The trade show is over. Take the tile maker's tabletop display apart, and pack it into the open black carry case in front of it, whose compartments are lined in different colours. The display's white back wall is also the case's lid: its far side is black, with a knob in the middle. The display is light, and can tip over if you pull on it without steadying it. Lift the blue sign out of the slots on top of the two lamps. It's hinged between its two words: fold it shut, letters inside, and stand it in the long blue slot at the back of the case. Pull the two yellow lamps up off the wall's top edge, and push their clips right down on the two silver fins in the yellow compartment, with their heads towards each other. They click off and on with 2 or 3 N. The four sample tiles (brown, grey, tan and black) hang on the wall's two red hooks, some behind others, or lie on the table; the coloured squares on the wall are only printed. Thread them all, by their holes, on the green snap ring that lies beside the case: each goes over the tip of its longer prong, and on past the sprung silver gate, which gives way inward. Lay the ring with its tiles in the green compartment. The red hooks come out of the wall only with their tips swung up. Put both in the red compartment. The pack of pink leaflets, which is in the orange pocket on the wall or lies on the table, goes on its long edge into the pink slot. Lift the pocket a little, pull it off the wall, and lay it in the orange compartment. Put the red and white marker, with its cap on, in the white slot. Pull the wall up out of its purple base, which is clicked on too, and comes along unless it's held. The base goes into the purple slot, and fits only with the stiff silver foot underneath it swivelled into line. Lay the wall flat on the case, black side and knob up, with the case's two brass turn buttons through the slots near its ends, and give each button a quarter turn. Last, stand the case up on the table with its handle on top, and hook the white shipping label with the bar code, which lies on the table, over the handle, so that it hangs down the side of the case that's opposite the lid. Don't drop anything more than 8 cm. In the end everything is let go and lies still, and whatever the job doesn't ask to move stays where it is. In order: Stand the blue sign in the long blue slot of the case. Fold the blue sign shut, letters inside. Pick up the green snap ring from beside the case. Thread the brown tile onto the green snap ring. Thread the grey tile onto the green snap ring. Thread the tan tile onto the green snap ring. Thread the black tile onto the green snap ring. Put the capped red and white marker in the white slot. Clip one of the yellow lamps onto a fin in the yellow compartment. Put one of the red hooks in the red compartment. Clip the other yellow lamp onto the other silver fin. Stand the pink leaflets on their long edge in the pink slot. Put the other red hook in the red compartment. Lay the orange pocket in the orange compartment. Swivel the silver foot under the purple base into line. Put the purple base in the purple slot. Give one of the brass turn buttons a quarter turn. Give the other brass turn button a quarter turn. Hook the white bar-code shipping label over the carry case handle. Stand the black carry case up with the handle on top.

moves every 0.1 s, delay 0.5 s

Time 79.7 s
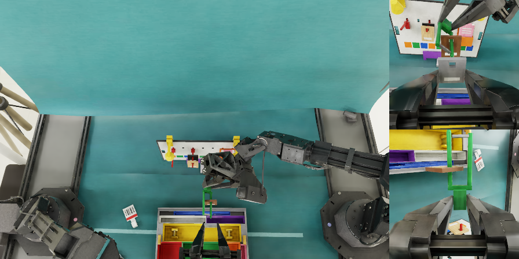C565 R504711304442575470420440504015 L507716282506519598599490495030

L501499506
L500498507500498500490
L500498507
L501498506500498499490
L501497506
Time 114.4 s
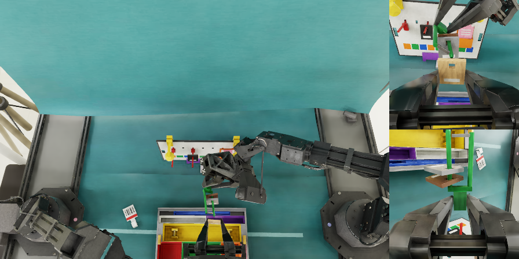C565 R504711304443576471420440502015 L510716285503520598600492499029

L499496505
L499495505
L499496505
L499495505
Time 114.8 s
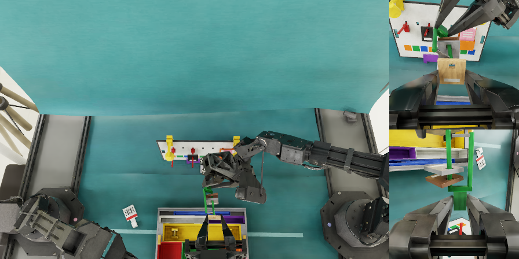C565 R504711305442576471420440502015 L510716287501520598600492500029

L500496504
L500497501
L500498499
L500498499
L500497499
L500498499
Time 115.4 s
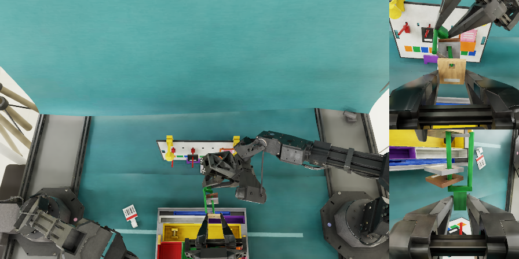C565 R504711305442576471420440502015 L510715288500520598600492501029

L500498499
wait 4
L500499495
L500499491500502500490
L500500490
L500500491
L500500490500502500490
L501500490500503500490
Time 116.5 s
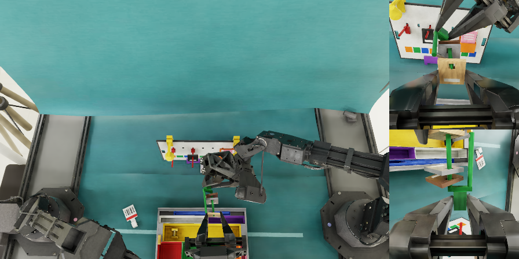C565 R504711305442576471420440503015 L510715288500520598600492501029

L501501489
L501502489
L501503492
L501504495
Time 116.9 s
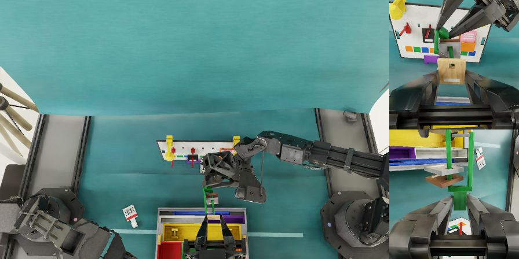C565 R504711305442576471420440503015 L509715286501520598600491500029

L501504497
L501504497
L501505498
L501505498
